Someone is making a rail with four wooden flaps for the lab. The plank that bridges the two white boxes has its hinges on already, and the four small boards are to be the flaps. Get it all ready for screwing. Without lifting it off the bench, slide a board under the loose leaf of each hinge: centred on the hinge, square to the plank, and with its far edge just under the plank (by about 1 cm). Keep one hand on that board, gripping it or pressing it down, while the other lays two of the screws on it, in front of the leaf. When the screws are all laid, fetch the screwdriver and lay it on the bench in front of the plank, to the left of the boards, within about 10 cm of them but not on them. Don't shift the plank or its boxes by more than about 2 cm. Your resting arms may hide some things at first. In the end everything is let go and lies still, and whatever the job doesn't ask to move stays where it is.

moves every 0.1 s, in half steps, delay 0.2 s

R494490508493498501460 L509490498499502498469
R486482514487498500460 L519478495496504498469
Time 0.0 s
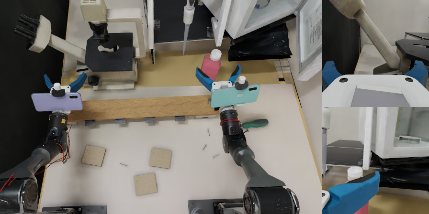C567 R554692373494502600600494506128 L411701371496506600600496504129

R476470515473496499460 L533458486493506498483
R465460508465494498460 L548434479495510497500
R468482490456496497460 L557426472493512495500
R474510475452496498460 L559430465491512495500
R480542460449498498471 L561446455485514494500
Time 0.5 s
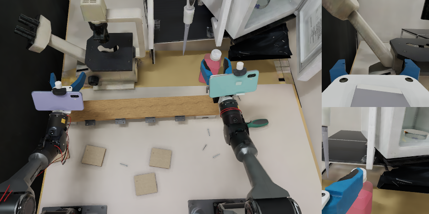C567 R550688376492521597599494509047 L417696367500513599600496500098

R484558451449498498487 L561458448481514495500
R485562447453498497500 L558480442475512495500
R490562446456500497500 L558496438472514497500
R491562445459500497500 L551516435469512497500
R491566445459500497500 L545526438467512498500
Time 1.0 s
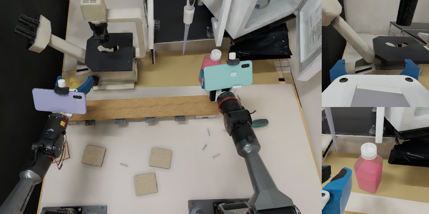C567 R546699367491553584599497512019 L429691356510529595599492492098

R493568444459500497500 L539534440467510498500
R493568441459500497500 L537538441466508499500
R493564438459500497500 L532542441467508501500
R493562434460500499500 L526544443468506502500
R493558431460500499500 L520546442468508505500
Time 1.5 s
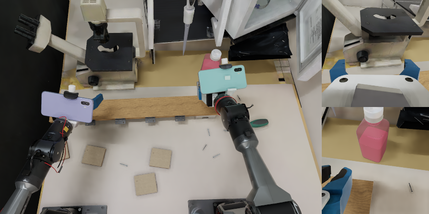C567 R545712355493575566599497514019 L436702344515553584599491488098

R493558428460500499500 L519546444467506504500
R493554425459500497500 L517546442467506504500
R495552424459498497500 L516550440465506505500
R495546421459500497500 L513556437464506506500
R495544419459500497500 L512558436462506508500
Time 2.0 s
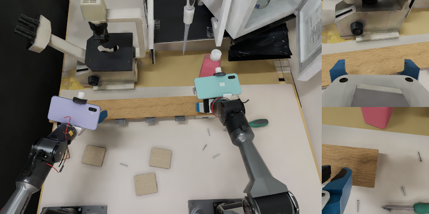C567 R545724341495590543599499515019 L439713332516572568599492486098

R496538413458498496500 L508556434462504508500
R498534412456498497500 L505554434462504508500
R498526422462500498500 L502550429461504509500
R498518434469500497500 L500548428460504512500
R499508457480500498500 L496542423460504512500
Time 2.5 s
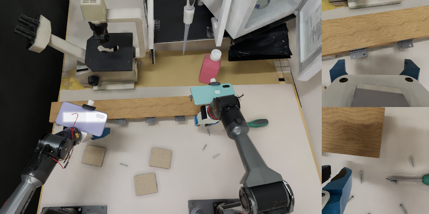C567 R545731326497598517599500515019 L439724318513588546599494484098

R498502476489500499500 L496538426462504510500
R497500487 L494524445472502507500
R497500490 L496518451475502507500
R497500490 L496512457478502508500
R497500490 L497512458478502508500
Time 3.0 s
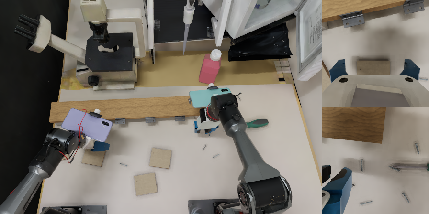C567 R545732322498599511599500516019 L438732306508596525599496483098

R498500491 L497510461482502507500
R498500494 L498508468484500505500
L496506473487500506500
L495504475488500504500
L495504475488500504500
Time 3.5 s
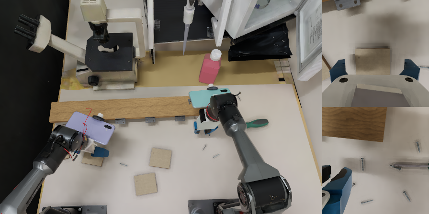C567 R544732321498600510599500516019 L438734300505599515598498482098

L495502475488500504500
L497502477488500504500
L499500483493500504500
L500500487
L501498492
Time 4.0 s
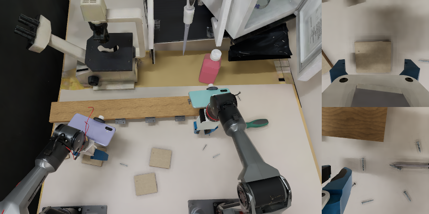C567 R544732321498600510599500516019 L437735297503600509598499482098

L499498493
L498498491
L498498491
L499498493
hold
hold
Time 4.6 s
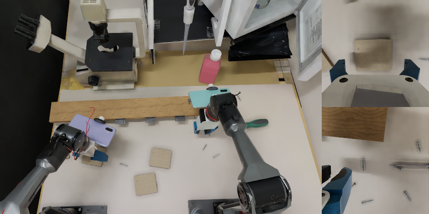C567 R544732321498600510599500516019 L437735296502600508598500482098

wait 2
R508506501 L498508501
R518514503497498500500 L496518501
R532530505493498498500 L493532501
R547542503489496496500 L490546498
R537532504493496498500 L492538499
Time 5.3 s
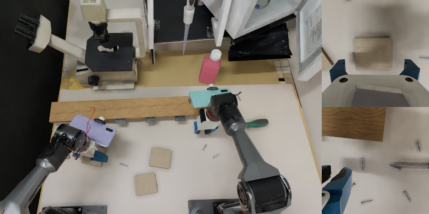C567 R546734321498600507599500515019 L437736295502600507598500482098

R533530506496496498500 L493534504
R533530509496496498500 L494532505500498500500
R526528507496496498500 L495528504
R519528505 L495528504
R512526506499498498500 L494528502
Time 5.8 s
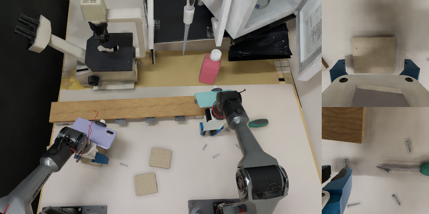C567 R553741321500600501599500517019 L436742295501600507598500482098

R509520505 L496522501
R508522501 L496522501
R510522500 L496522501
R510520500 L496520501
R507520499 L496518501
